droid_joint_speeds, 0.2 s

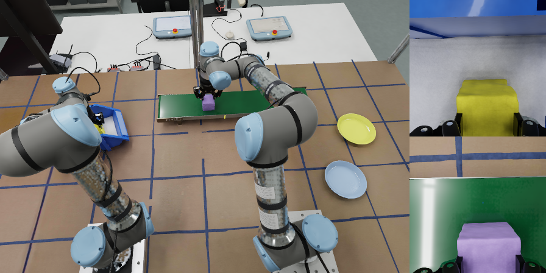R joints 105 -53 73 -111 -89 16, 668 -50 119, 0 0 -100, 1 -100 0, 52. L joints -63 -111 -106 -52 91 8, 557 515 79, 0 0 -100, 33 -94 0, 51. Camera -124 -11 1096, 51 -1 -86, -5 -100 -2

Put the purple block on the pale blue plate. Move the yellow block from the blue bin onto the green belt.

[-0.06, -0.24, 0.07, 0.19, 0.00, -0.06, 0.87, -0.01, 0.24, 0.19, -0.44, 0.00, -0.01, 0.87]
